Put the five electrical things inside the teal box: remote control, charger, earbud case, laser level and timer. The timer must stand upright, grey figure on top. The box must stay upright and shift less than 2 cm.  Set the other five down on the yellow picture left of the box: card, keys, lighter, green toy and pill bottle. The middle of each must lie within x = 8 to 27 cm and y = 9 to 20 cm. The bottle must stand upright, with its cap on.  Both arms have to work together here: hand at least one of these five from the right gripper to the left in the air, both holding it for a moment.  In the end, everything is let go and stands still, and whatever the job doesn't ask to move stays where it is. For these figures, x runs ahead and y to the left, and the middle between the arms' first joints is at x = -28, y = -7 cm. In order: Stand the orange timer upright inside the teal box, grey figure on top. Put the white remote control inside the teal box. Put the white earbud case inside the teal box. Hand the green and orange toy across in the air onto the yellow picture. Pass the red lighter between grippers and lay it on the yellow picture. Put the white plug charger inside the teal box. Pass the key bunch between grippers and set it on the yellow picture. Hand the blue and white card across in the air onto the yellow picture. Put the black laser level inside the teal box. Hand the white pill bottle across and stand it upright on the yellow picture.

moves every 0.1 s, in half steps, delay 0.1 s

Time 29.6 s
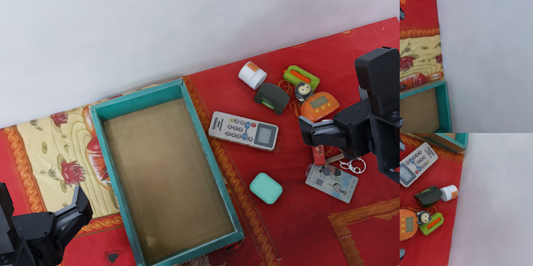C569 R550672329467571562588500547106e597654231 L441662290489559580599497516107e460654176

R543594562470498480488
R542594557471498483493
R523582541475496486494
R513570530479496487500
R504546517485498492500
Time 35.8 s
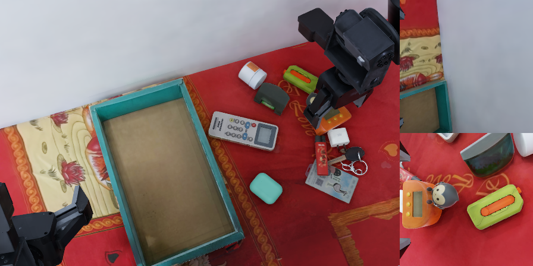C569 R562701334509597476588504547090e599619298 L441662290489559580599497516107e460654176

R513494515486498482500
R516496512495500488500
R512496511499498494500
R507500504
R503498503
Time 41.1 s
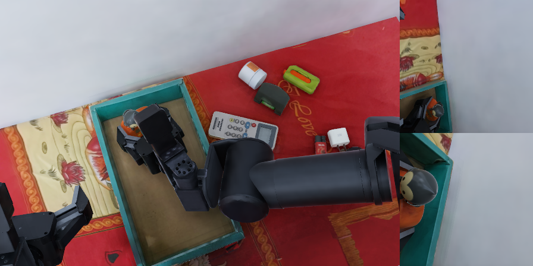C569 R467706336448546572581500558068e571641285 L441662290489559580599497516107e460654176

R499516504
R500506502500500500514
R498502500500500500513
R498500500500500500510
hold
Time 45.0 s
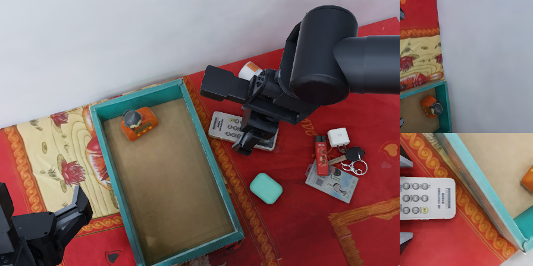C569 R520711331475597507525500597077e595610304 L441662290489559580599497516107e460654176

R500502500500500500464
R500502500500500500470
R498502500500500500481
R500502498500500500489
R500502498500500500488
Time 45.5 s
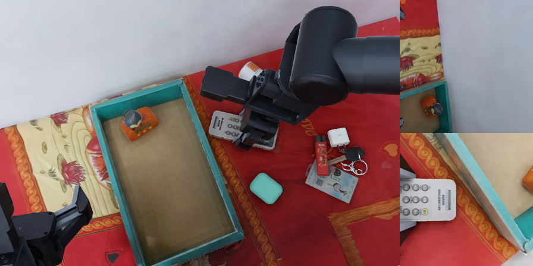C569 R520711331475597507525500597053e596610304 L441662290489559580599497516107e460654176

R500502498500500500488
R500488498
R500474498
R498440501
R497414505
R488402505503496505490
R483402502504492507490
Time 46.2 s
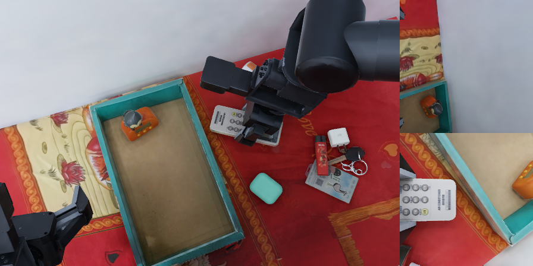C569 R520699330476597506525500597053e597606305 L441662290489559580599497516107e460654176

R456418493506482510490
R434434484508472510490e484490508
R405460469504464507490e447502516
R386480460501458504490
R382502459500456498490
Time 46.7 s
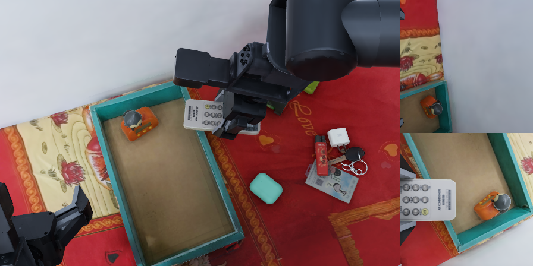C569 R505684326469595503502498600053e592601308 L441662290489559580599497516107e460654176

R389514465500458492490
R409530469498462489490
R427540478500466492490
R459558490501478494490e441528488
R479570495501488496490e465544485
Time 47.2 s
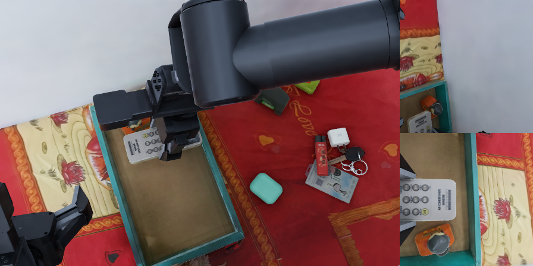C569 R481690318475596493468499595053e567600310 L441662290489559580599497516107e460654176

R496578493
R499578496
R502562499
R503548497
R500526498
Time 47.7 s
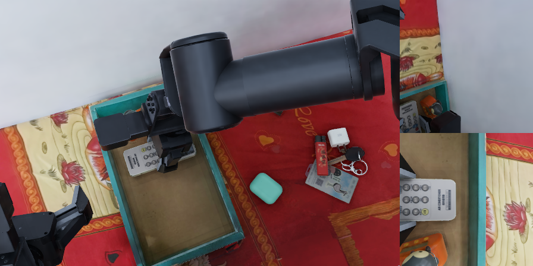C569 R479707317476597492465499594053e561610307 L441662290489559580599497516107e460654176

R502516499
R500506500500498502515e505514495
R500504500500498502515e505512495
R500500498498500500512
hold
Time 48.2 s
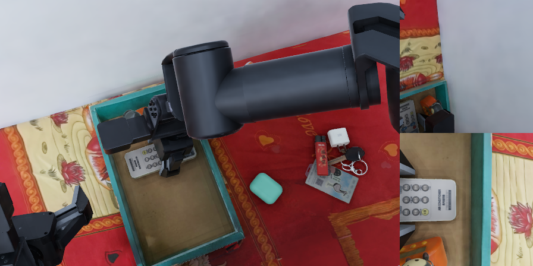C569 R480710317476597491464500593065e561613305 L441662290489559580599497516107e460654176

hold
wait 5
R500490500
R502482500
R511458498500510502500
R524442495500520502500
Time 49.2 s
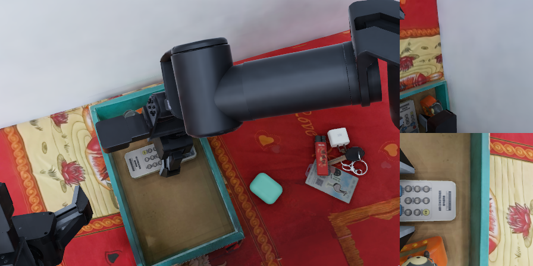C569 R481707317477597492467500595066e565612306 L441662290489559580599497516107e460654176

R548434489501534502500
R567436479501546502500
R589452466499552506500e608564469
R594464461498552508500
R605480458496554509500
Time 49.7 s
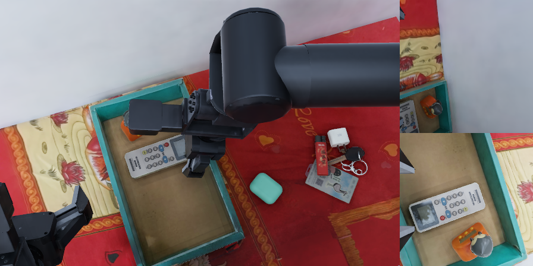C569 R500693312474597504508498600066e585618302 L441662290489559580599497516107e460654176

R603486459497556514500
R610502461496556509500e632524423
R608514461495554505500e628492430
R594530467495548495500
R575540469494542490500
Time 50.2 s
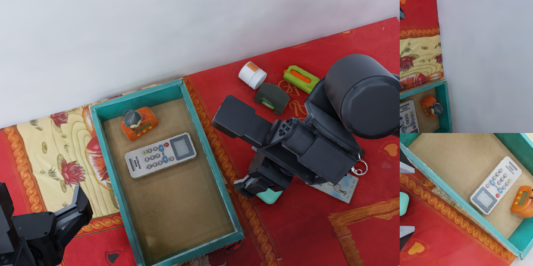C569 R523692305472595515550501586066e611627286 L441662290489559580599497516107e460654176

R542532479496528491500
R524526487498516493500
R508512494499508498500
R505506495
hold
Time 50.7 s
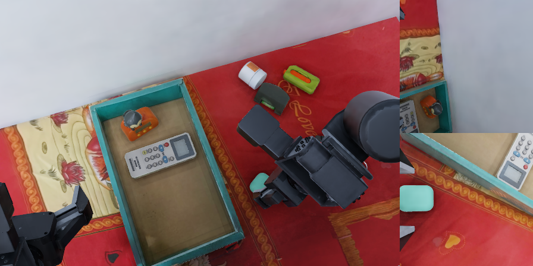C569 R531698302480596518565499576066e617628280 L441662290489559580599497516107e460654176

hold
hold
R498512500
R498520500500498500500
R496536499
R496550499498496500500
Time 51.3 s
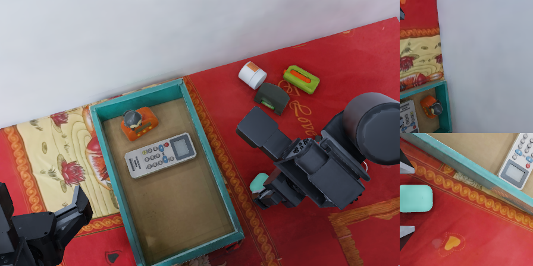C569 R531701302480596518565499576066e616629280 L441662290489559580599497516107e460654176

R497548497
R498542500
R498528500
R498516500
R498506500500500500490
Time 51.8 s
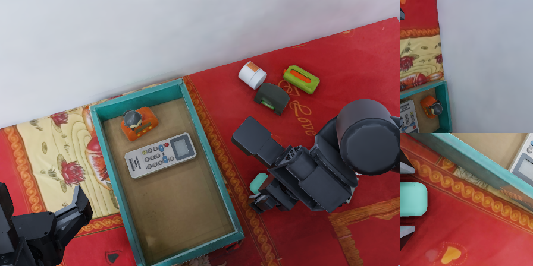C569 R530710302480597516564500577066e614632279 L441662290489559580599497516107e460654176

R500502500500500500490
R500500500500500500466
R500502500502500500471
R500502500502500500481
R500500500500500500487
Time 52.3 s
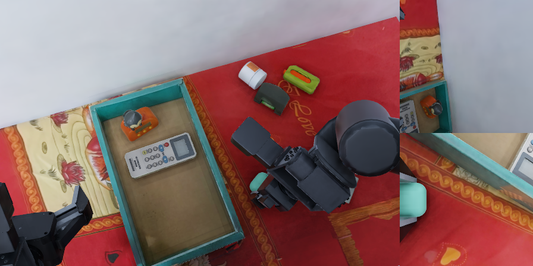C569 R530711302480597517564500577043e614632278 L441662290489559580599497516107e460654176

R500500500500500500487
R500500500500500500487
R500492500
R500482500
R491456502501506504490
R484432506502512507490
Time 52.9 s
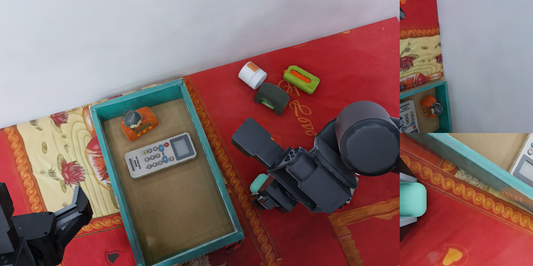C569 R530708301480597516565500576044e614632278 L441662290489559580599497516107e460654176

R457420506501520513490
R436418503500528518490
R405434502498532516490
R389454500496534509490
R379486499496536499490
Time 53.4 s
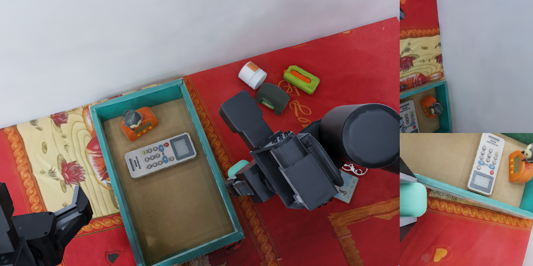C569 R515691303476595521581507558044e608635279 L441662290489559580599497516107e460654176

R385512501497536489490
R403544501497528487490
R425562504499520487490
R457570506500510490490e442500511
R472564506e468494515
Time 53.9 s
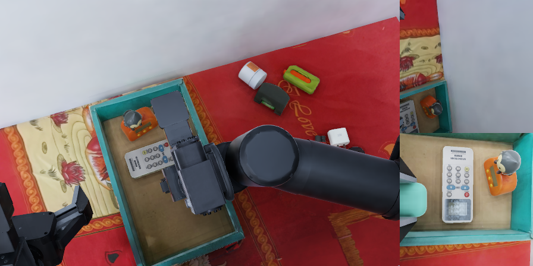C569 R490701303490597524593501535043e581646278 L441662290489559580599497516107e460654176

R493548511
R497536505
R497522503
R500512502
R498504501500502500514e500488516
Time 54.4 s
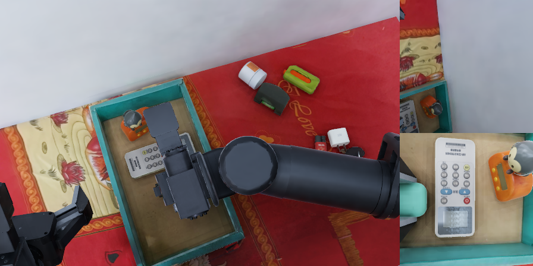C569 R490709304491597524593500536044e577645280 L441662290489559580599497516107e460654176

R498502501500502500514e502486519
R502500507502498500512
R501500504
hold
hold
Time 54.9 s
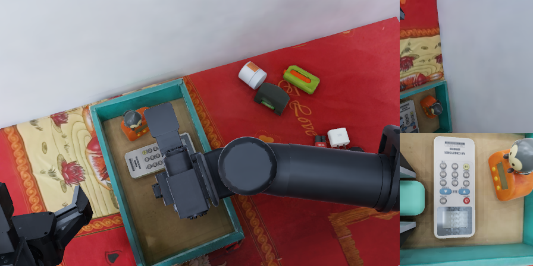C569 R489710305491597524594500535057e578644282 L441662290489559580599497516107e460654176

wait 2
R500490498
R500480498
R506452499
R509430504
R524410518e533468535
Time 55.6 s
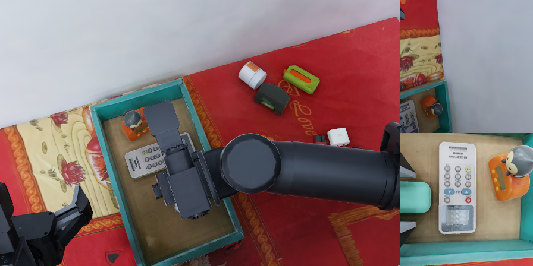C569 R490704304491597524593500536057e580642283 L441662290489559580599497516107e460654176

R541402526e551438562
R566410551507494506500
R577422562510486511500
R596444573510480511500
R598454578510476509500e608416512
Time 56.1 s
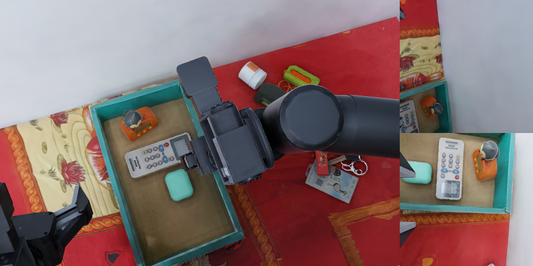C569 R505684312484596525590504543057e596629292 L441662290489559580599497516107e460654176

R605472583510476502500e592420504
R604480587511478498500
R606496588511478498500
R606502590510478500500
R604516587510478502505
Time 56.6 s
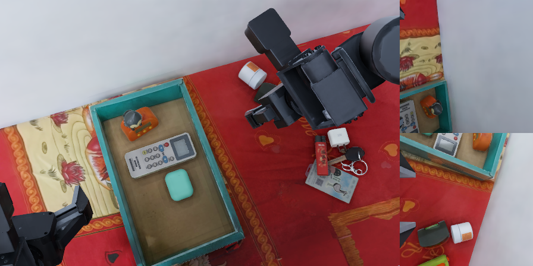C569 R529680332474593526577503564057e617612292 L441662290489559580599497516107e460654176

R602522587509478504505
R595536577507478504500
R587548573507478504500
R563560552506480501500e510512486
R548566539506484501500e498522491
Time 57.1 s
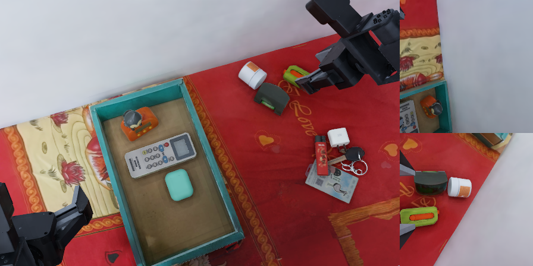C569 R552688352464589527561501579061e626605287 L441662290489559580599497516107e460654176

R520550519501490502500
R516536510500494500500
R501516504
R502508500
hold
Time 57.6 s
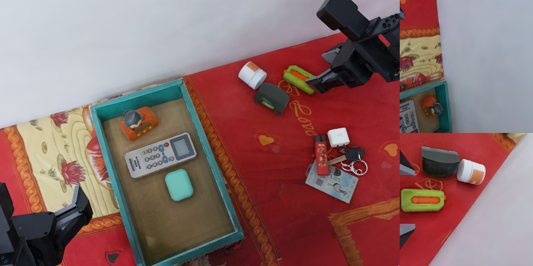C569 R557696356461588526555500584061e625609287 L441662290489559580599497516107e460654176

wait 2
R500506502
R499512504
R497526503
R495538503
R494544501500502500500
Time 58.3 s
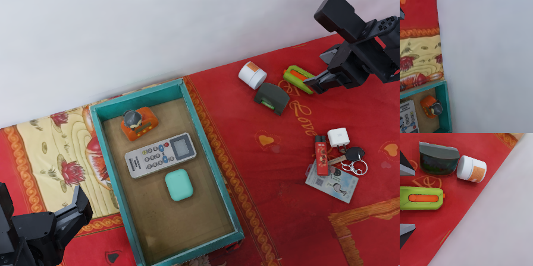C569 R556700358461588526555499584061e624610287 L441662290489559580599497516107e460654176

R493542502
R496534501
R496528501
R498518500
R498510500
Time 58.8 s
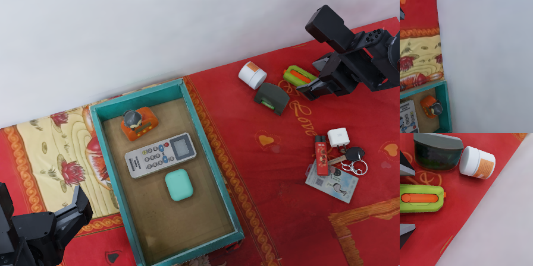C569 R554709358461588527555499583061e620615288 L441662290489559580599497516107e460654176

R500504500498500500489
R500500500498500500489
R500500500500500500466
R500500502500500500471
R500500500500500500481
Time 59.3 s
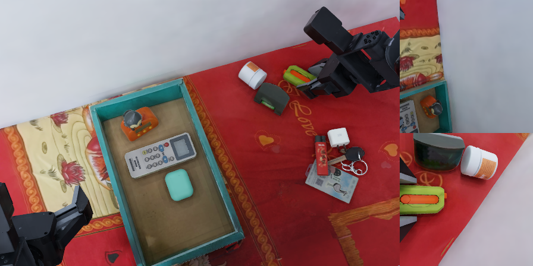C569 R554709358461588526555500583040e620615288 L441662290489559580599497516107e460654176

R502500500500500500488
R500500500500500500488
R500500500500500500488
R500490500 L510502502500508500500
R500482500 L517504504499516498500
R495456495500492502490 L535508509495532495500
R487432493498486501490 L546508513495542495500
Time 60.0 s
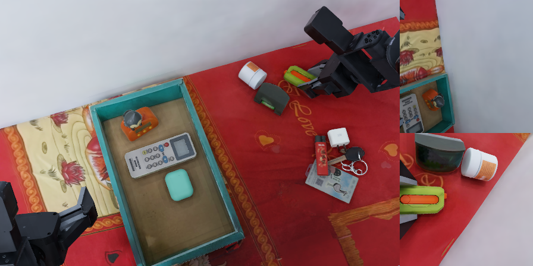C569 R554707357460589524554501584037e621613288 L447663291501560580600494502107e452652176

R468418478498476501490 L550508516495548497487e386470511
R449414463495468503490 L556508516495552495487e378460520
R431424444493462504490 L550510516495554497479
R423434438493460502490 L558512516495554495486
R417448426493460502490 L558512516495554495482
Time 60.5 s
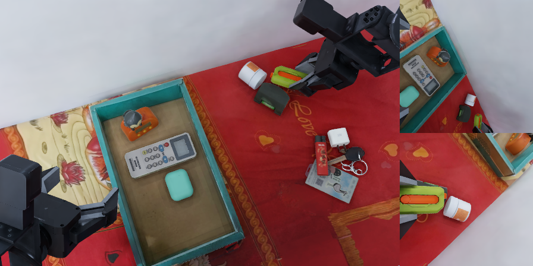C569 R544690347455589509531507595037e622607290 L460664295537562570592489461088e430646182

R409456424493460504490e475508519 L558512514493554494488
R410464420494460507490e471516518 L556514516493554494483
R404468419496462509490 L555516518495554495489
R409474418496462509490 L552518515495552497489
R407478418496462509490 L552518515495548497494
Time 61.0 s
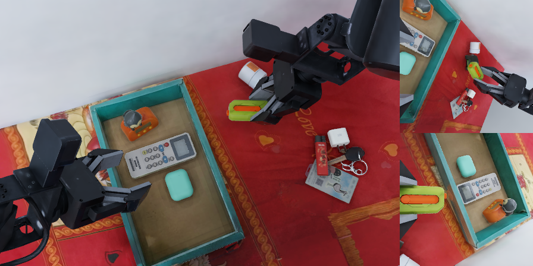C569 R521681327452586487497513599037e615609295 L476668298569561539561480423065e414637198

R412482421494464507490 L536512513499534498500
R414484421493462502490 L524508510499522498500
R429488435492464498490 L511504505499510498500
R441492447493468494490e430512524 L503502505
R462498470495480495490e449510514
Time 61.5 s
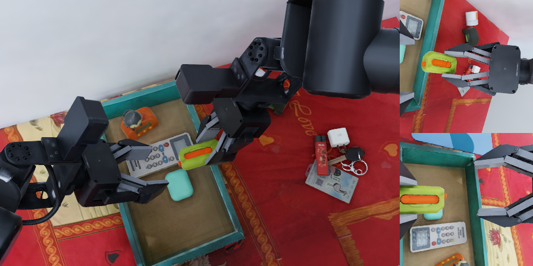C569 R501677308458584466465519592037e601611302 L483670299577560522542477412060e413636210

R474496479495488497490
R493498496
R496498501
hold
hold
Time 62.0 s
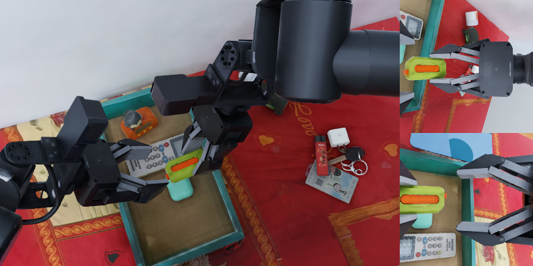C569 R497677304462584460458523588037e594612304 L483670300577560521542477412060e413636210

hold
L506504501
L512508503
L523518506
L529524509
L531524508
L527522507
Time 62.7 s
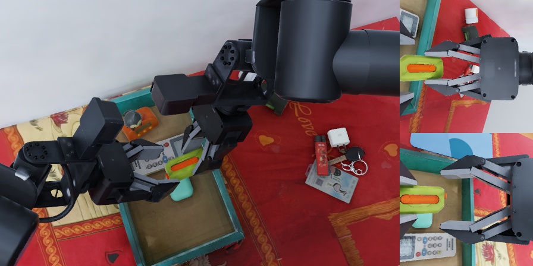C569 R497677305462584460458523588037e594612304 L488675301577560521542477412060e416638212

L517514504
L512508503
L503504503501500502464
L501502502501500502464
L500500502500500500475
